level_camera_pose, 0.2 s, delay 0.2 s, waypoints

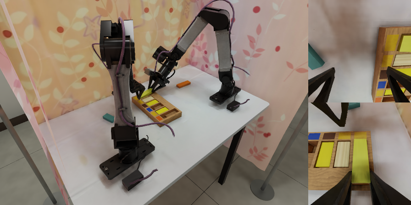R -13 558 885, -58 67 -45, -59 3 80, 28. L -115 546 760, 4 100 4, 80 -5 59, 90. Camera 608, 0 59 81, 100 0 0
R497640471442567455441503580028 L471637440504600504580495559090

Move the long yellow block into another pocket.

R497641471442568455441503581017 L471636440504600503580495560090
